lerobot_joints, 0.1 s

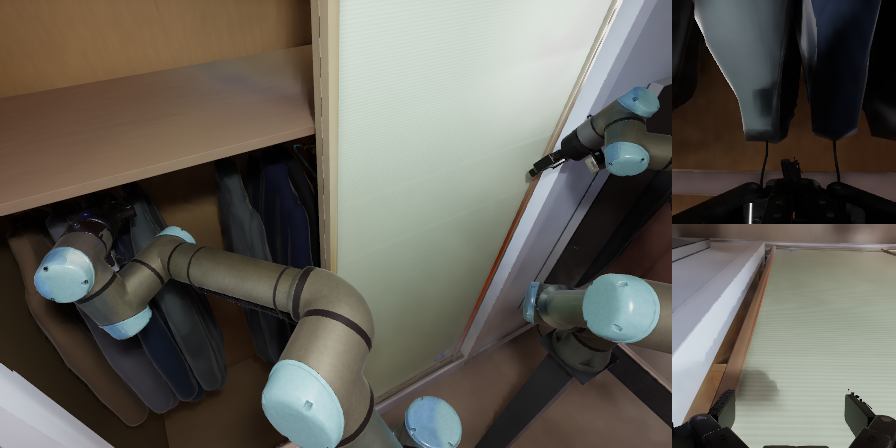R joints 45 -127 111 -95 -70 -41, 372 -357 1418, 47 1 -88, -1 100 0, 87. L joints 130 -63 69 -163 -138 19, 647 761 1526, 95 -16 -27, 17 99 0, 0. Camera -155 615 2063, 64 -34 -69, -47 -88 0
{"right_j1.pos": 44.8, "right_j2.pos": -127.4, "right_j3.pos": 111.3, "right_j4.pos": -95.1, "right_j5.pos": -70.4, "right_j6.pos": -41.4, "right_grip.pos": 100, "left_j1.pos": 129.9, "left_j2.pos": -62.6, "left_j3.pos": 68.7, "left_j4.pos": -162.8, "left_j5.pos": -137.9, "left_j6.pos": 18.6, "left_grip.pos": 0}

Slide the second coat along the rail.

{"right_j1.pos": 44.8, "right_j2.pos": -127.4, "right_j3.pos": 111.3, "right_j4.pos": -95.1, "right_j5.pos": -70.4, "right_j6.pos": -41.4, "right_grip.pos": 100, "left_j1.pos": 128.9, "left_j2.pos": -61.2, "left_j3.pos": 67.5, "left_j4.pos": -163.4, "left_j5.pos": -137.0, "left_j6.pos": 18.0, "left_grip.pos": 0}
